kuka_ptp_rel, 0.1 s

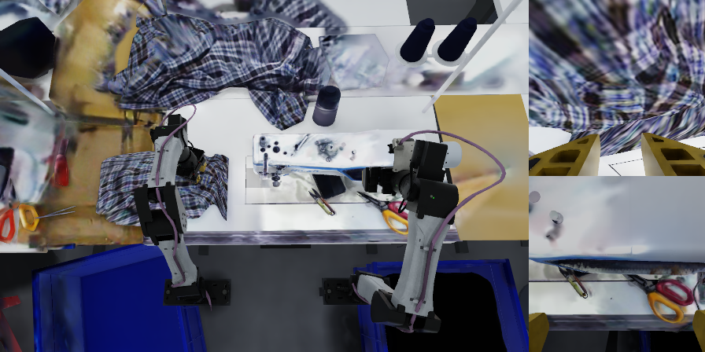R joints -12 76 97 -82 -7 -11, 276 -288 315, 48 2 -88, 1 -100 -1, 94. L joints 5 121 96 -72 10 -62, 374 253 72, -11 -19 -98, 92 -39 -3, 26. Camera -3 15 1140, 32 2 -95, -1 -100 -2

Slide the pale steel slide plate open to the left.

L: PTP_REL {A1 -1.69, A2 -0.17, A3 -0.76, A4 1.20, A5 1.03, A6 -3.97}
L: GRIP(24.9)
